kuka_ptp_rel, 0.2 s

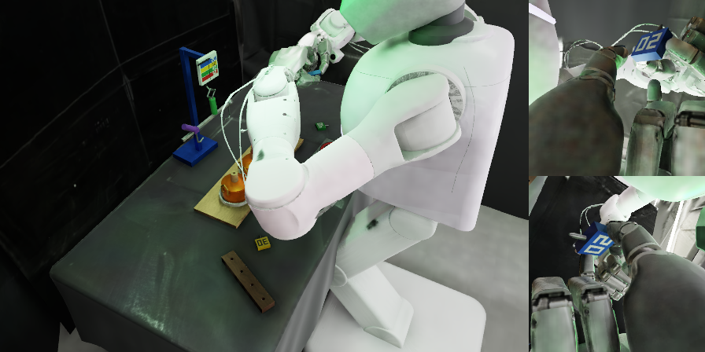R joints 44 -76 42 117 -51 28 14, 305 -99 315, -52 79 -33, -86 -48 20, 30, tips -45 -77 198, -43 -117 198, -24 -79 95, -4 -82 90, 15 -87 80. L joints 71 -51 15 119 -94 -5 17, 299 -72 336, -19 -77 -61, 55 -60 58, 40, tips -48 73 197, -47 123 198, -25 78 98, -4 80 93, 15 85 83. Camera -16 879 870, 32 -66 -68, -90 -43 -2

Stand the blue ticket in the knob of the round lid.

R: GRIP(0.0)
L: PTP_REL {A1 -0.71, A2 1.34, A3 -0.83, A4 -0.43, A5 -1.33, A6 -0.89, A7 -1.37}
L: GRIP(33.9)
L: SET_thumb({thumb_x 0.6, thumb_y 1.2, thumb_z -0.3})
L: SET_index({index_x 1.0, index_y -2.8, index_z -0.5})
